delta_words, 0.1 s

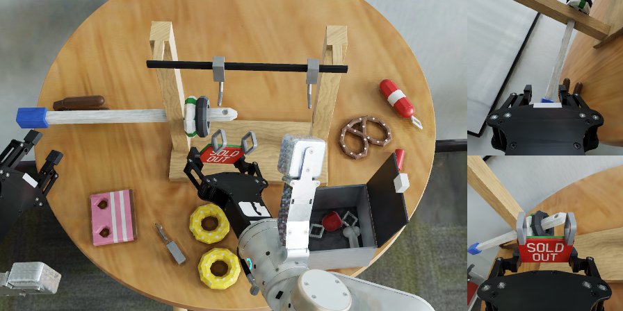R -39 781 384, -38 32 87, 85 50 18, 58. L -270 781 399, 48 -5 88, 36 92 -15, 39. Camera 877, -2 89 45, 100 2 0

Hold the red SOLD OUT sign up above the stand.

R left 23 up 17 near 19 tipnear 3 ccw 8 tipleft 17 close 11 L right 35 up 14 near 26 tipnear 8 cw 10 tipright 17 open 1
